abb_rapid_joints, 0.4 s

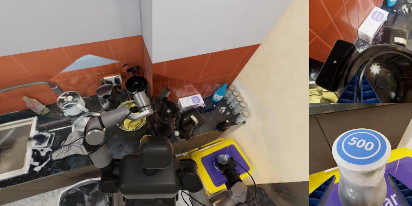R joints 46 -27 -54 -94 63 -60 11, 133 -569 -49, 85 0 -53, 1 -100 0, 91. L joints 27 168 79 -90 -53 -54 -118, 408 -86 325, 50 -43 -76, -67 -74 -2, 5. Camera -91 -16 1164, 52 -1 -85, -1 -100 1
T_ROB_R: MoveAbsJ [45.7,-26.9,-54.3,-93.7,63.5,-59.9,11.1], vmax, fine, tool0;
T_ROB_R: g_MoveTo 91.4;
T_ROB_L: MoveAbsJ [27.3,167.9,79.3,-89.7,-53.1,-54.3,-118.1], vmax, fine, tool0;
T_ROB_L: g_MoveTo 5.3;

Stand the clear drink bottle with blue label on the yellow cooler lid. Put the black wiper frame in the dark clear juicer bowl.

T_ROB_R: g_MoveTo 93.9;
T_ROB_L: MoveAbsJ [28.4,167.5,80.3,-90.9,-54.5,-54.1,-119.1], vmax, fine, tool0;
T_ROB_L: g_MoveTo 0.0;
